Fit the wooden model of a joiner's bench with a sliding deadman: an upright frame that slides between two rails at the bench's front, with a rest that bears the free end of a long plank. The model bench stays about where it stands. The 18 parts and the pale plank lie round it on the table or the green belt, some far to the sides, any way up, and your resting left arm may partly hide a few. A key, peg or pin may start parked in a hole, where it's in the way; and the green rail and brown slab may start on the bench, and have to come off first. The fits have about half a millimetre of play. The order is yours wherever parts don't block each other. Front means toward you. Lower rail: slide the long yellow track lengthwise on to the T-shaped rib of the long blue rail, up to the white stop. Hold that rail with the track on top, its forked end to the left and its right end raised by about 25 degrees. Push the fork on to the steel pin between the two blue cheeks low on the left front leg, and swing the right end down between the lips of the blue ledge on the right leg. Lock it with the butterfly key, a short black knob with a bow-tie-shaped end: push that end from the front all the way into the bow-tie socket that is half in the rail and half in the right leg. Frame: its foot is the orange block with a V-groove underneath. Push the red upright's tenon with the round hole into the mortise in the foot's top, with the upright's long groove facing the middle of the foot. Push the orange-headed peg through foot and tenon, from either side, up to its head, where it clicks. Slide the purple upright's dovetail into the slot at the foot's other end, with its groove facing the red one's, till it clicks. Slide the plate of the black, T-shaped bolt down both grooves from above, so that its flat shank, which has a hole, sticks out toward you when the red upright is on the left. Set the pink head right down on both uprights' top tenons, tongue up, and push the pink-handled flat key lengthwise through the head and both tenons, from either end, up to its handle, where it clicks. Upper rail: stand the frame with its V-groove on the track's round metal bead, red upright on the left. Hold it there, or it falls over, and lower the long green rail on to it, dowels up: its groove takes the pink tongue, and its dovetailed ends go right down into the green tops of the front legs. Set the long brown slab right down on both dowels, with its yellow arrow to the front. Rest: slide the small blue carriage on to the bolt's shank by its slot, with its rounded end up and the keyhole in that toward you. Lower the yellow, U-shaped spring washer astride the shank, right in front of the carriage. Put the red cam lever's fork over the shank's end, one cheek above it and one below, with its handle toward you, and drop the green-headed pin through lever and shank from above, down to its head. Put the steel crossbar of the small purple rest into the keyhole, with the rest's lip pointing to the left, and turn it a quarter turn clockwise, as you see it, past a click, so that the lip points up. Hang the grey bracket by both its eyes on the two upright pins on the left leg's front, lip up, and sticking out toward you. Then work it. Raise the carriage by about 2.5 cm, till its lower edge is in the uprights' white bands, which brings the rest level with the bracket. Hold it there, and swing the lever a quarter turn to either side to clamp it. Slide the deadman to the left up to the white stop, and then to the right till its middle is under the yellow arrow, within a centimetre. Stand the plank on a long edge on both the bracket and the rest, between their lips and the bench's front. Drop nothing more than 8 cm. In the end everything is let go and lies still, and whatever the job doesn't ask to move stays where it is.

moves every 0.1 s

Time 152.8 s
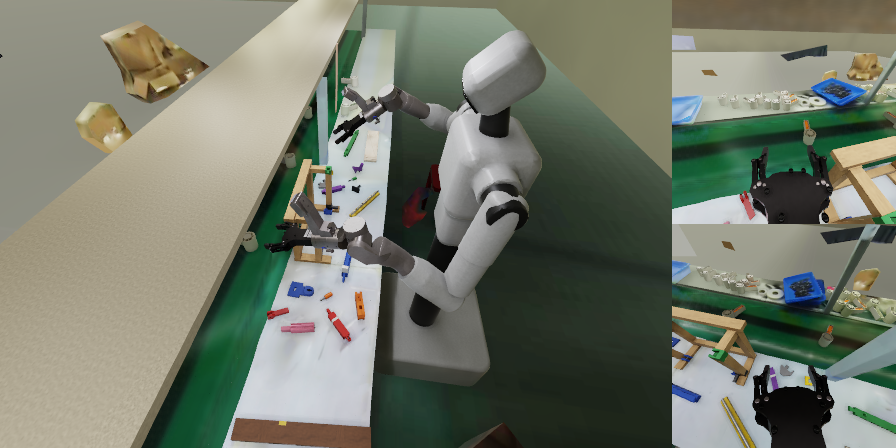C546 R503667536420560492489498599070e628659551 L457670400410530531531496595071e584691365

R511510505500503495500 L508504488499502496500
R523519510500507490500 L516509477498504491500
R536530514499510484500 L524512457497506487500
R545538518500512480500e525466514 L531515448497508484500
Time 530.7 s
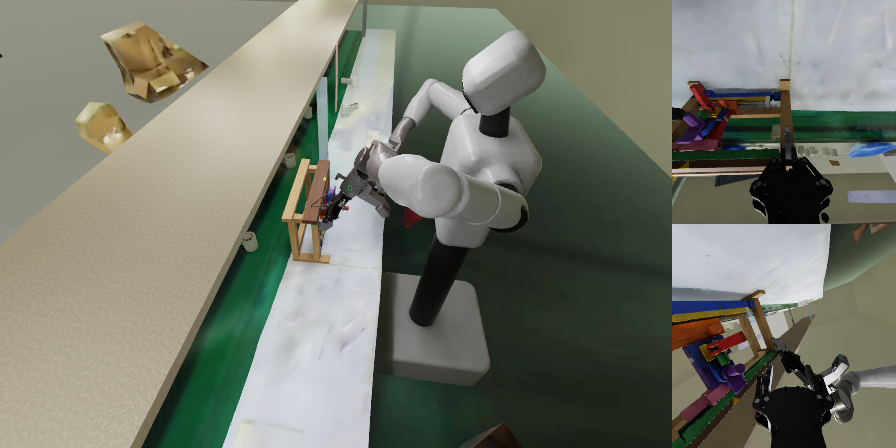C546 R523682456451512414580467450060e602630561 L495677424450587506489500401010e545584348

hold
L500499500
hold
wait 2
L501500500500500500514
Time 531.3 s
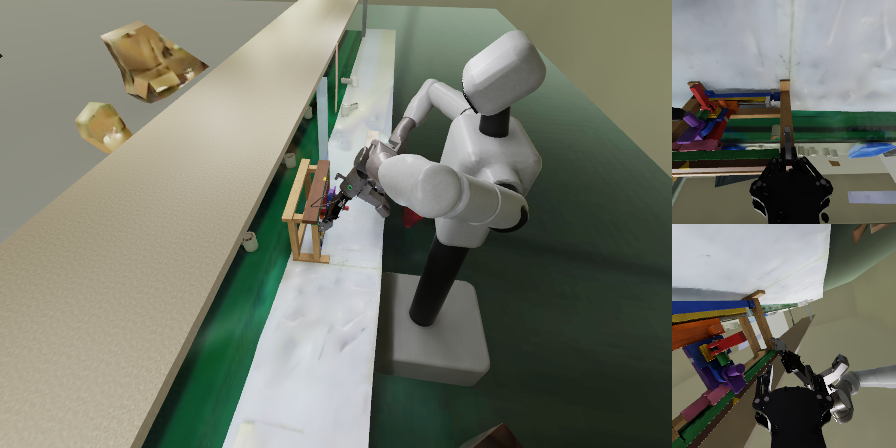C546 R523682456451512414580467450060e602630561 L495677424451587506489500401010e545584348

L500500500500500500511
L500500500500500500509
hold
hold
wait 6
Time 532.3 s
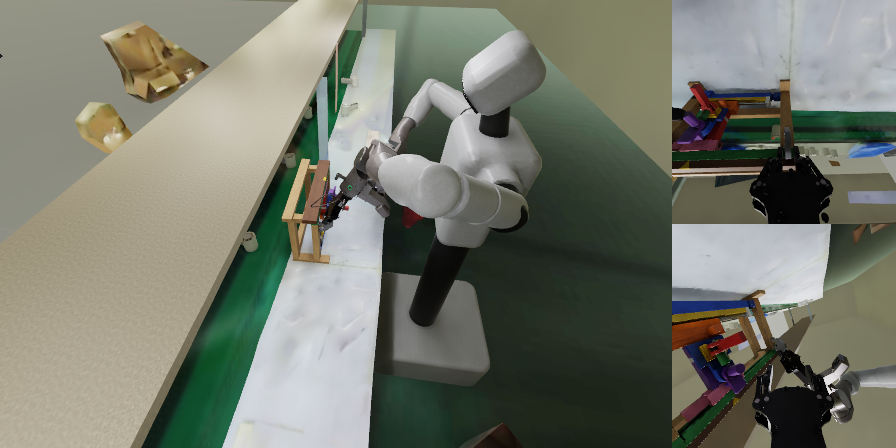C546 R523682456451512414580467450060e602630561 L495677424451587506489500401019e545584348

R508502497495504497468 L505491499
R515504493490507495468 L510483499
R516512498485511490479 L512476501
R510517506481514488495 L512475503502501500500
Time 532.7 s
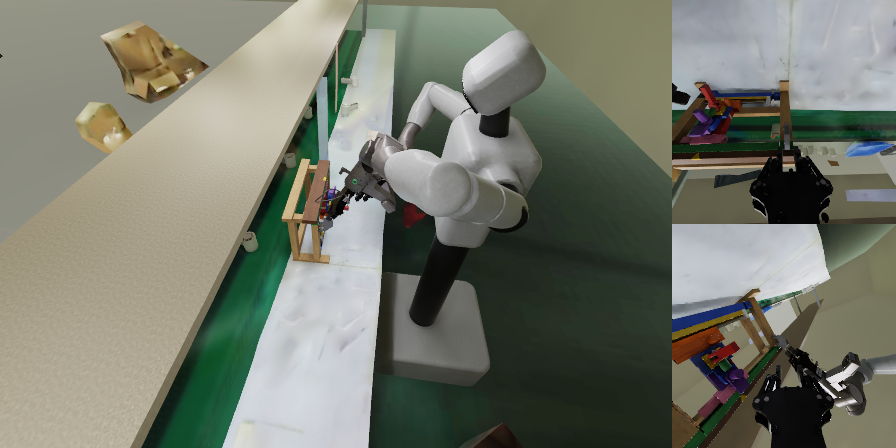C546 R526683456440502420570452447029e603633561 L499671424451587505490500401019e547582346

R506521511480514487500 L509481512507503497507
R503524514480514487500 L506487520511504495507
R500523514480515488500 L505497529515505491505
R499522512480514487500 L507505536518506489500
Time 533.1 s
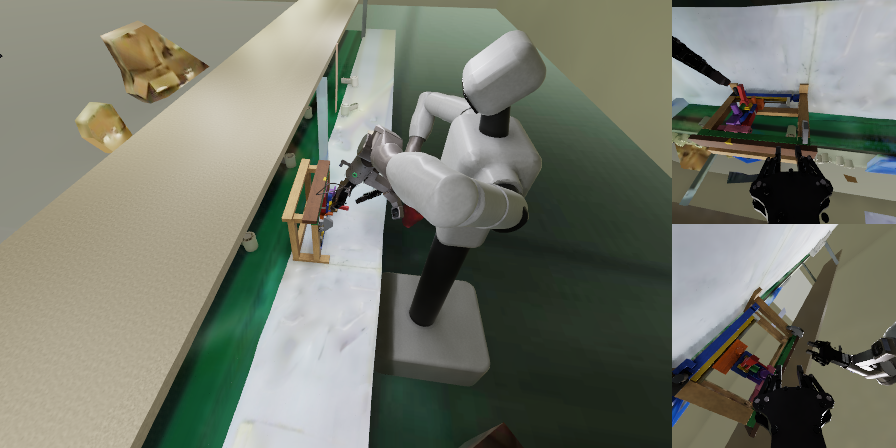C546 R525691463423492437547426452028e601642558 L502667434461589524483519403026e548584342

R498519511480514488500 L508514540521506487500
R496517511480515488500 L509519543523507485500
R495517508480515488500e510531489 L509524543523508484500
R494515507479515488500e513531488 L509526544523508484500
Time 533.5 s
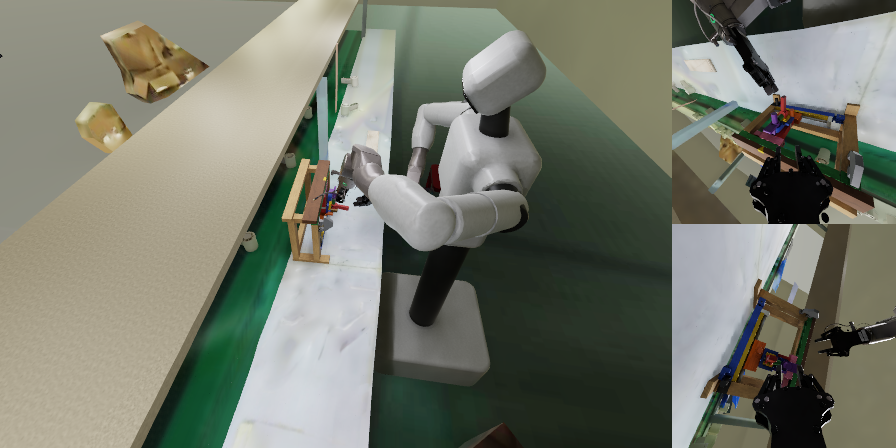C546 R522697469410491458524408469028e602653554 L506674453484581557480554418026e542596341

R494515507479515488500 L508529536518506487500
R494515505480515488500 L506531528514505490500
R495511499483513491500 L505524518509503493500e489530507
R497507493485510493500 L503518510505501495500e493523504
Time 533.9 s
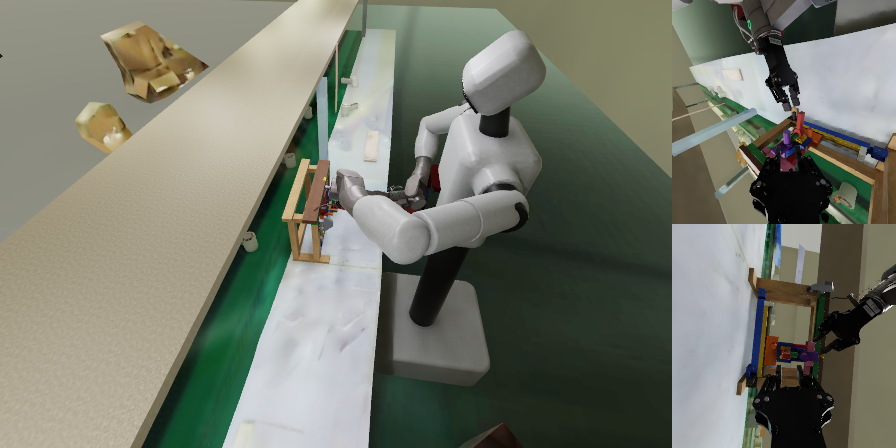C546 R519702471402497479505401492028e605662549 L508684463497570571483570430026e537608344

R499504491490507495500 L502508506503501498500
R500502491494504496500 L501504502
R500500494496502498500e507509494
R500499497e507505497
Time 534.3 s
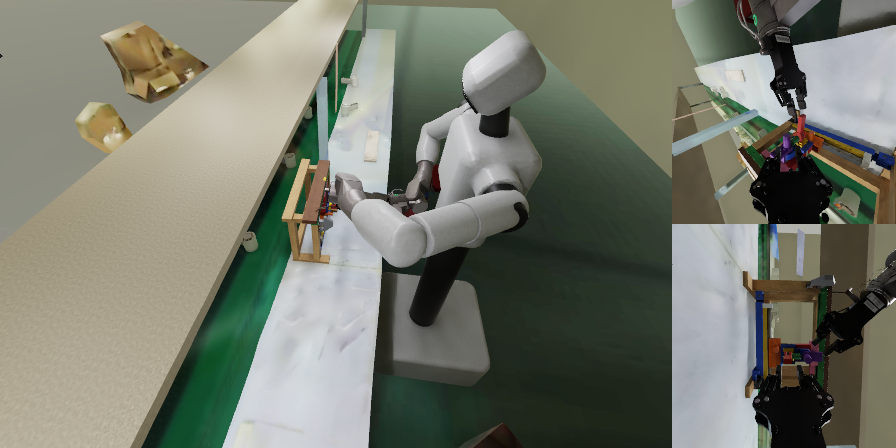C546 R519703469401499485501400499028e607667546 L509685464498569572483571432026e536610344

hold
hold
hold
hold
hold
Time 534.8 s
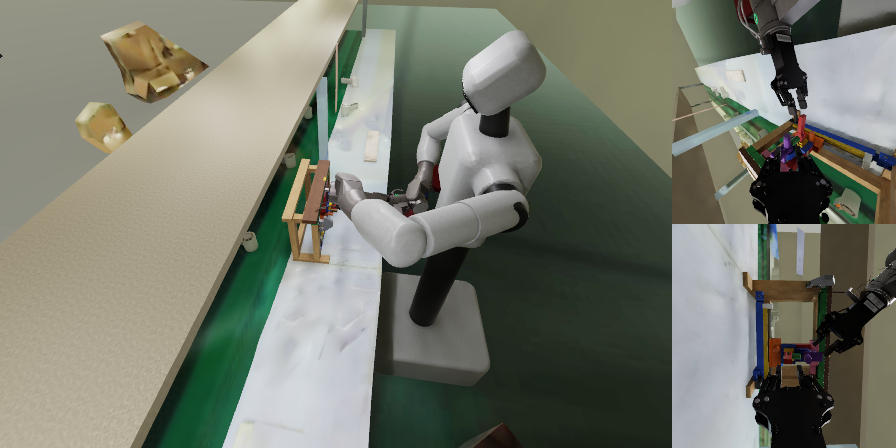C546 R519703469401499485501400500028e607668545 L509685464498569572483571432026e536611345

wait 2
R494500499 L500505505
R489500498 L500510510
R488499499 L500511511501500501500
R493499500 L500507506
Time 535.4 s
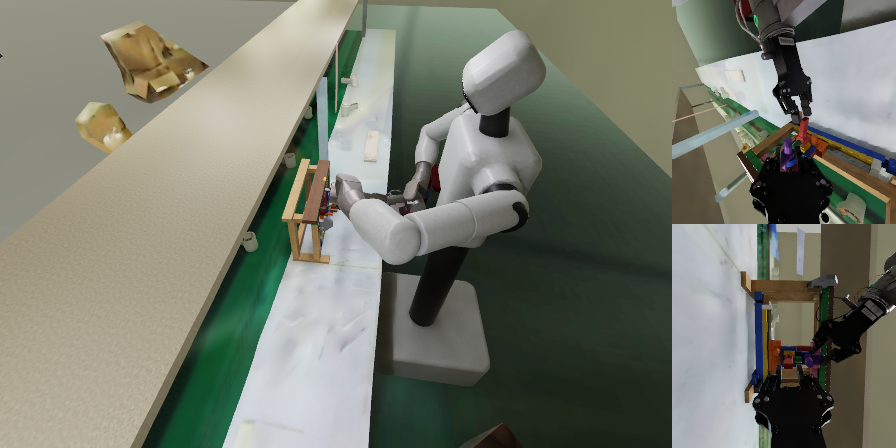C546 R516703468401499485501400500028e606668544 L509688467498568573482572432026e534612347

R494500500 L500506504
R493500499 L500506505
R493500500 L500506505
R493500500e504503498 L500506505
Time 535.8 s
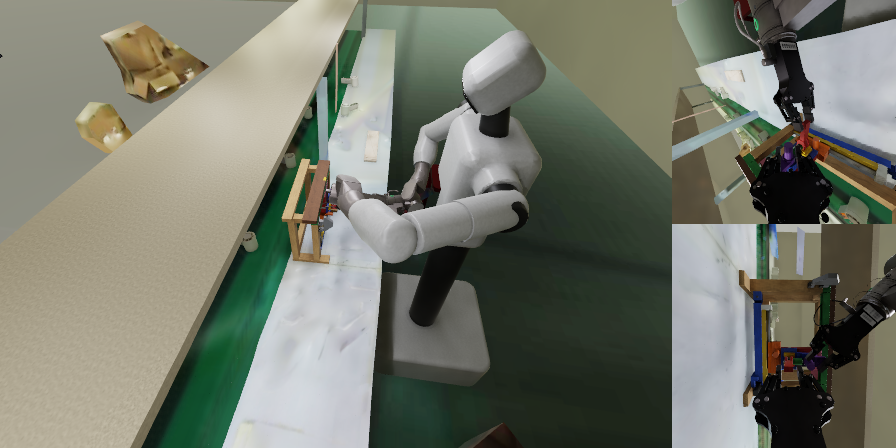C546 R513703467401499485501400500028e605669544 L509690469498568573482572433026e533613349

R494500500e505504498 L499506505
R495501500 L500506505
R496501500 L499504503
R498500500 L499502501
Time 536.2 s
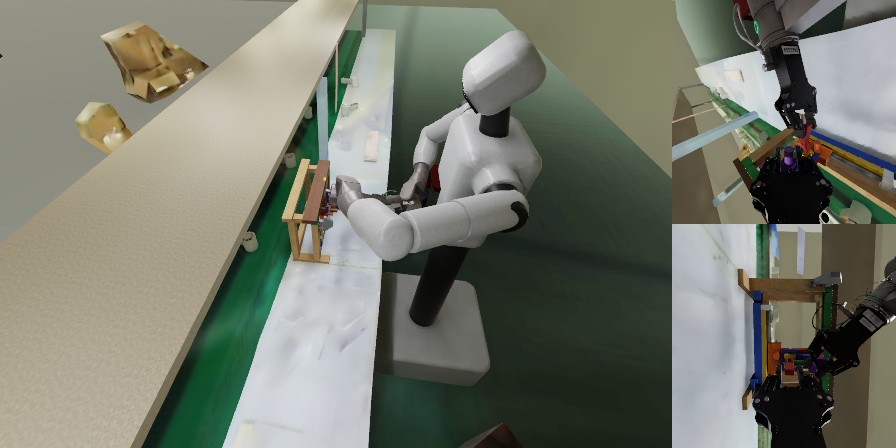C546 R512703467401500485500400500028e606670543 L509692471498568573482572433026e532614351

hold
R499500500500500500472 L500501500500500500475
R499500500500500500472 L500501500500500500475
R499500500500500500484 L500501500500500500485
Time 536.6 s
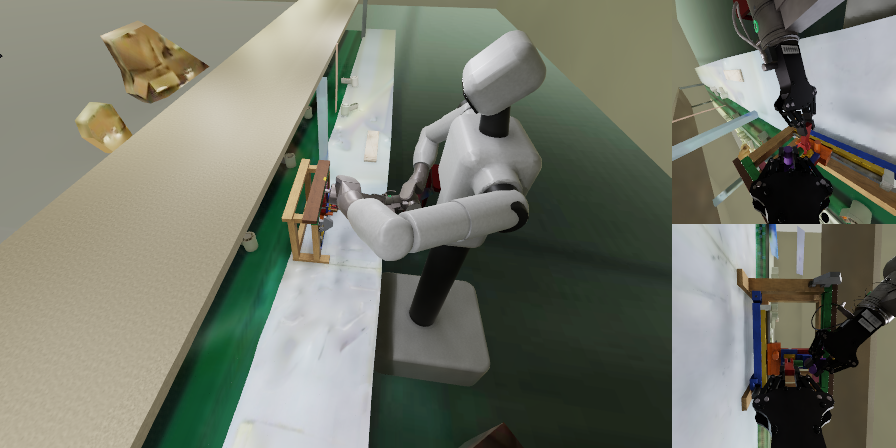C546 R512703467401499485501400500016e606670543 L509692471498568573482572433015e532615351

R499500501500500500485 L500501500499500499486
R500500501500500500485 L501500500499500499486
L501500499
hold
